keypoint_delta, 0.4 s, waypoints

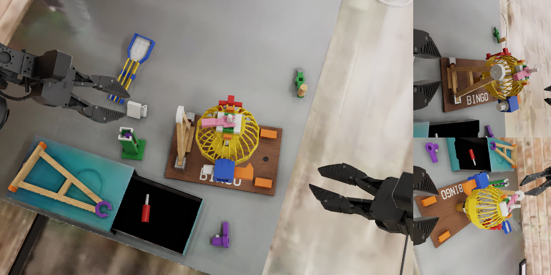R 224 832 202, -70 57 43, 53 0 85, 34. L -179 826 364, 72 69 3, -17 21 -96, 34. Camera 1013, 0 94 33, 100 0 0

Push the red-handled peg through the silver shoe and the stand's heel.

R500500500498500496502500504 L570519467432542485473534478
